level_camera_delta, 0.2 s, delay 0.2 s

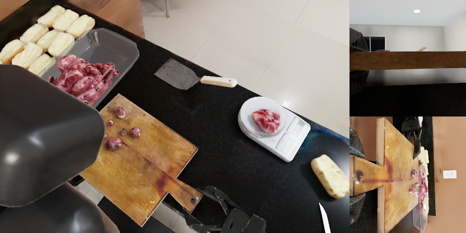R 41 711 127, -79 26 56, 58 1 82, 63. L -247 711 238, 70 2 72, -1 100 -2, 24. Camera 763, 0 88 48, 100 0 0

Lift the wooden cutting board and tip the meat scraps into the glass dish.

R502495504502500500459 L501495503502500499476
